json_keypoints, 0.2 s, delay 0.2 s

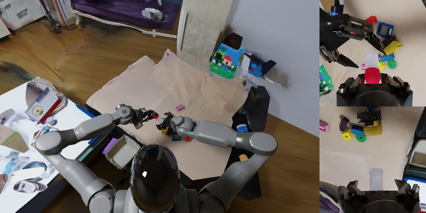R 519 2 235, 55 45 -71, -79 56 -25, 87. L 538 33 247, 46 -53 -71, -25 69 -68, 34. Camera -92 -14 1265, 57 2 -82, 3 -100 0
{"right": {"points": [452.9, -52.2, 319.4, 560.5, -28.2, 248.2, 476.6, 31.5, 221.1]}, "left": {"points": [482.7, 96.7, 333.0, 530.7, 52.0, 229.0, 544.4, 14.3, 265.8]}}

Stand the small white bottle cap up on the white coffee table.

{"right": {"points": [446.3, -56.4, 326.7, 557.6, -35.1, 256.6, 466.4, 29.9, 227.1]}, "left": {"points": [488.4, 102.1, 326.4, 541.1, 45.4, 234.1, 546.1, 31.6, 247.7]}}
